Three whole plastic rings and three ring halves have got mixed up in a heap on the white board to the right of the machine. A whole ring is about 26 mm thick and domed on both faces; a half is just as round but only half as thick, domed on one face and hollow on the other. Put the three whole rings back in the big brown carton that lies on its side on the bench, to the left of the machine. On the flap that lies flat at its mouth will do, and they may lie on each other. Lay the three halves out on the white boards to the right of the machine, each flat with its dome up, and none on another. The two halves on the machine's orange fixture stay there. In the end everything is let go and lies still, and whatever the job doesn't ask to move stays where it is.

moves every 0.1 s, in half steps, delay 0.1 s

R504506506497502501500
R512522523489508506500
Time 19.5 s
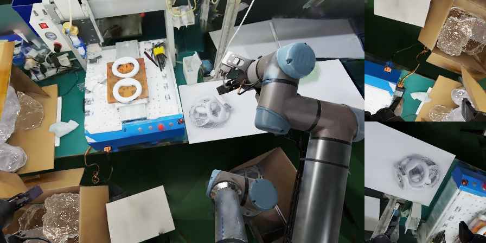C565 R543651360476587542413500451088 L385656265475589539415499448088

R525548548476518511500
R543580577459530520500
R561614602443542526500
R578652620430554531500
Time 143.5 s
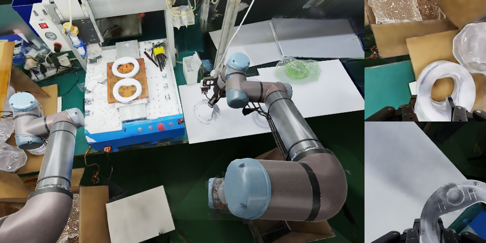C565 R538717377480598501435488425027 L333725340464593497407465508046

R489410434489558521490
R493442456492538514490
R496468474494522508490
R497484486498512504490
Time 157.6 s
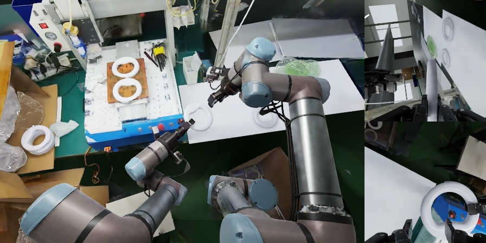C565 R535683359470595500422475443052 L512696344567521571470595499013

hold
hold
hold
hold
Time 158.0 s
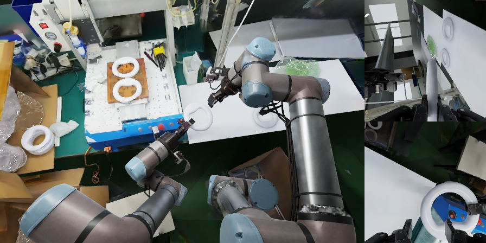C565 R535683359470595500422475443052 L512695345567521571471596499013

hold
hold
R498510499
R496520500
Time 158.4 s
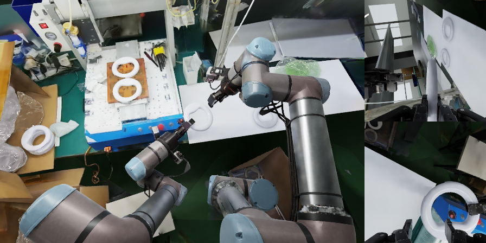C565 R535683359470595500422475443052 L512695344567521571470595499013

R494530500502502501500
R492538499
R492542499
R492544499
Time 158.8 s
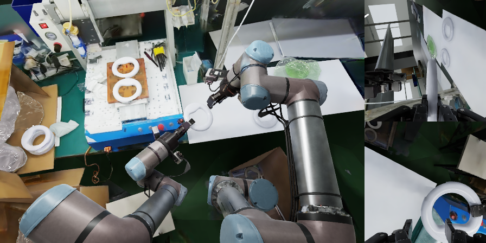C565 R534686359470595501422475443052 L512695344567521571470595499013

R492544499
R490544498502502501500
R490544498
R489546500
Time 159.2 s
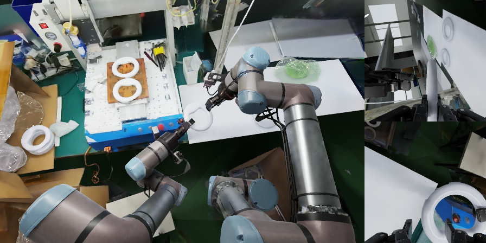C565 R533691359470595501421476443052 L512695344567521571470595499013

R489546500
R489546500
R489544500
R487544501
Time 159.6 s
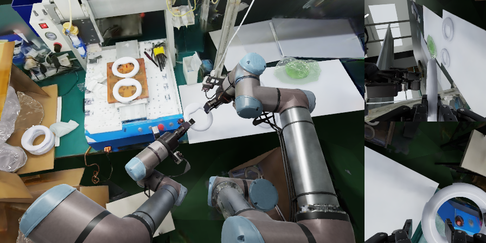C565 R532697359469595502421476443052 L512695344567521571470595499013

R491534501
R491528501
R493522501
R496516500500502500460
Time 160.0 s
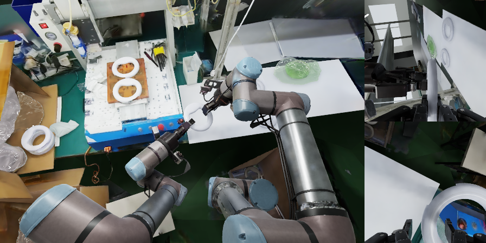C565 R531701359469595502421476444052 L512695344567521571470595499013

R496512500500502500460
R497508501500502500460
R498504499
R498504499500500500461
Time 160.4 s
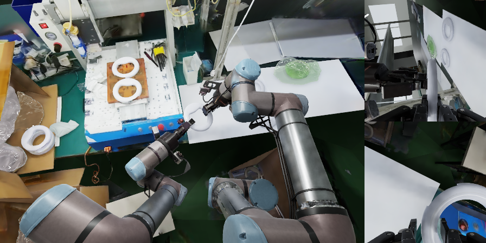C565 R530703359469595502421476444033 L512695344567521571470595499013

R502502501500500500473
R502502501500500500474 L500500500500500500540
R502502501500500500474 L500500500500500500540
L500498500500500500540
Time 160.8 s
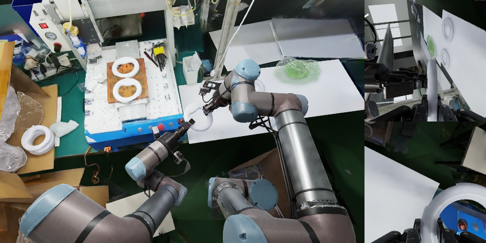C565 R530703359469595502421476444026 L512695344567522571470595499013

L500498500500500500540
R505494504 L495492496500500500540
R508486508 L491484492500500500525
R511480511 L488476488500500500510
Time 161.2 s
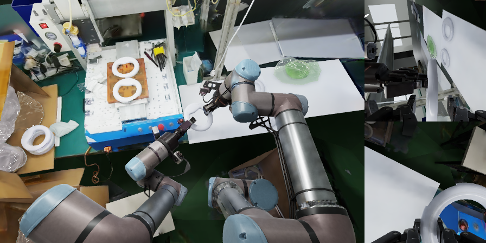C565 R530703359469595502421476444026 L512695344567521571470595499052

R512474514 L483474484500500500507
R513472514 L481470483
R513470516 L481470483
R513468516 L481470483
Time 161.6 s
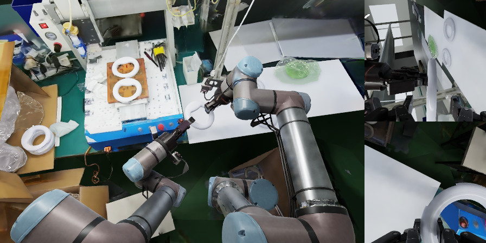C565 R532700361469595502421476444026 L511692343567521571470596499060

R513468516 L481470483
R510476513 L486478487
R508482508 L489484489
R505490504 L494492493
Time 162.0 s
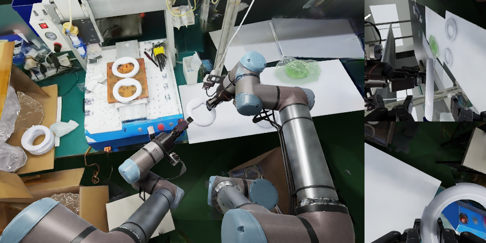C565 R533697362469595502421476444026 L509688341567521571470596499060

R503494503 L495496496
R501496503
hold
hold
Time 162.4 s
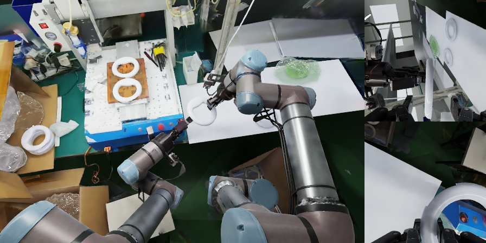C565 R534696363469595502421476444026 L508687340567521571470596499060

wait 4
R503514503499502497490
R513548516497508492490
R524598530494518484490
R539654542489530476490
R549702544486540470490
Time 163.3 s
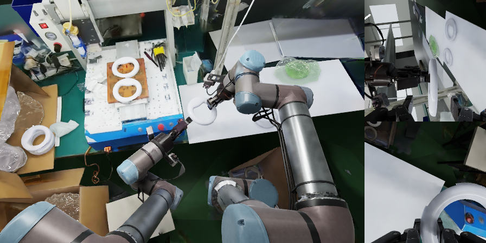C565 R535701365472596502418477447026 L508688340567521571470595499060

R556732537487548464490
R558742522490552463490
R556732506491550464490
R549700492494546467490
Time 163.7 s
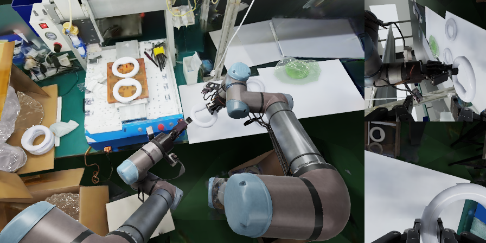C565 R541726370486599501408487464026 L508688340567521571470595499060

R539652486496536474490
R525600487499524482490
R515558489500514489490
R508530492500506496490
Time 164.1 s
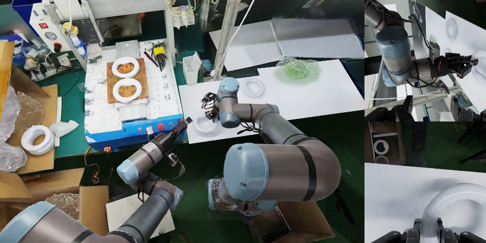C565 R546746369497600500402497479026 L508687340567521571470595499060

R504516495
R502508496
R501504498
hold
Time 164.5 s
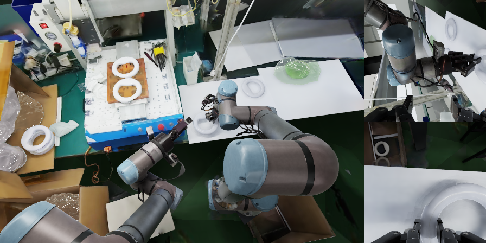C565 R547749369499600500402499481026 L508688340567521571470595499060

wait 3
R500508500
R499518502503500499490
R499526502
R499532502505500498490
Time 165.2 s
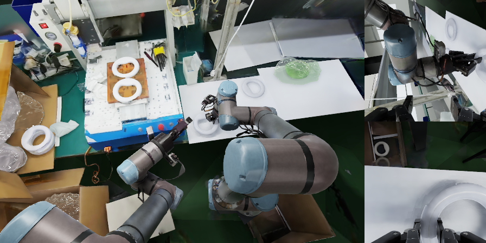C565 R547750369499600500402499481026 L508688340567521571470595499060

R497534501
R497534501
R497530501
R499526502
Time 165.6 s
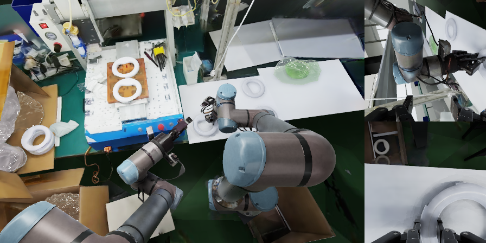C565 R547754369499600502402500481026 L508688340567521571470595499060

R500518500
R500512500
R500506500502500501526
R500504500502500501526
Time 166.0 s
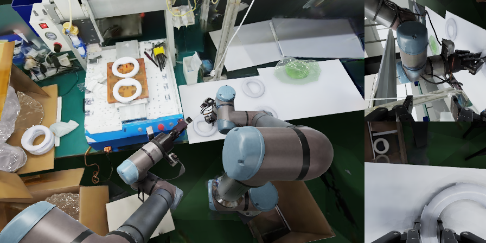C565 R547756369499600502402500481026 L508688340567521571470595499060

R500502500502500501526
R500502500500500500526
R498490499500500500520
R499478502500500500506
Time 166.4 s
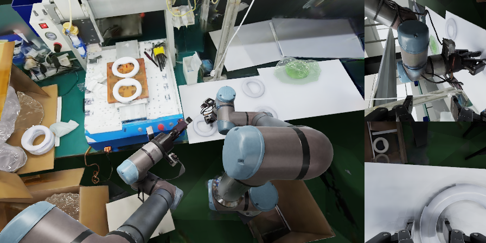C565 R547757369499600503402500481049 L508688340567521571470595499060

R500468500
R499458502
R499454502
R499452502
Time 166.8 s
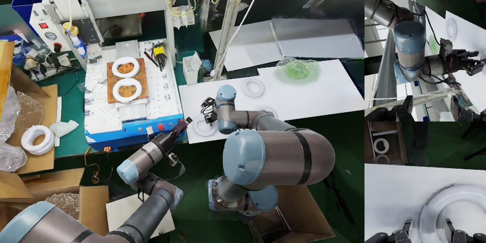C565 R547754369499600503402500481052 L508688340567521571470595499060

R499452502
R499452502
R499452502
R499452502
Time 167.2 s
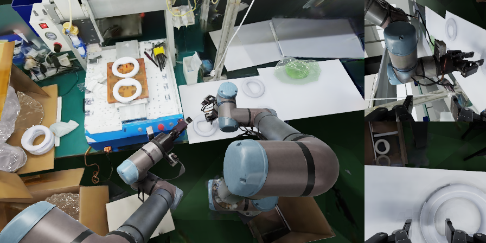C565 R547749369499600503402500481052 L508688340567521571470595499060

R499452502
R499452502
R499452502
R499450502
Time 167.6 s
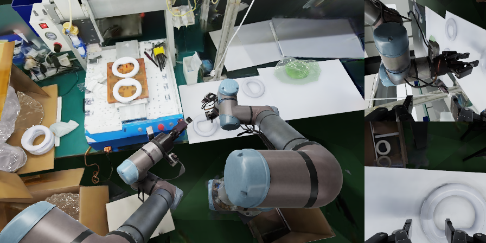C565 R547743369499600503402500481052 L508688340567521571470595499060

R499462502
R499472502
R499482502
R499490502
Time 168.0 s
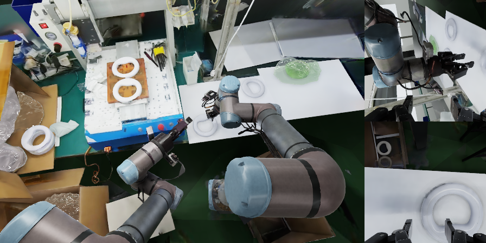C565 R547739369499600503402500481052 L508688340567521571470595499060

R499494502
R499494502
R499496502
hold
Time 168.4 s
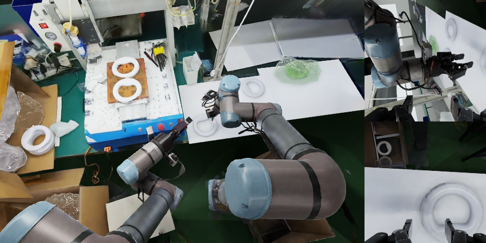C565 R547738369499600503402500481052 L508688340567521571470595499060

hold
hold
hold
hold
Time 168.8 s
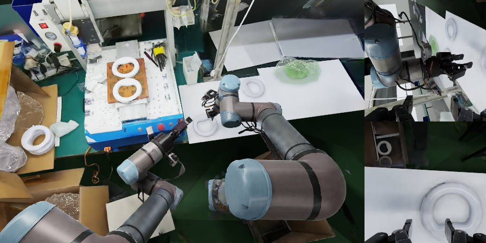C565 R547738369499600503402500481052 L508688340567521571470595499060

hold
hold
hold
hold
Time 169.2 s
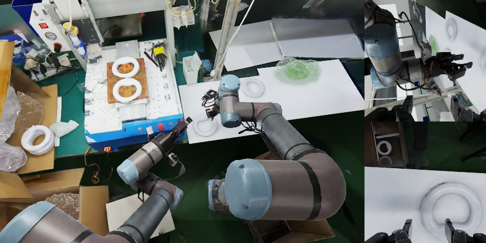C565 R547738369499600503402500481052 L508688340567521571470595499060

hold
hold
hold
hold
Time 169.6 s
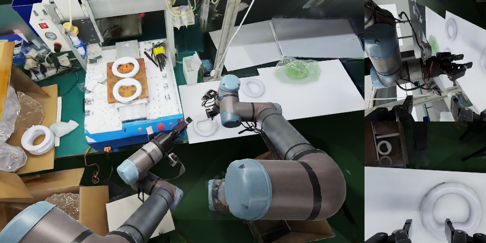C565 R547738369499600503402500481052 L508688340567521571470595499060

hold
hold
hold
hold
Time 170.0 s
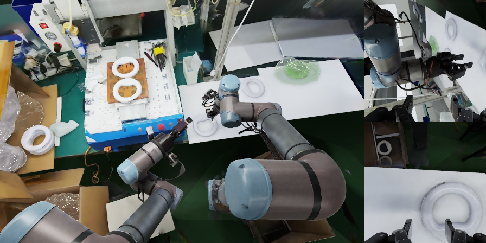C565 R547738369499600503402500481052 L508688340567521571470595499060

done
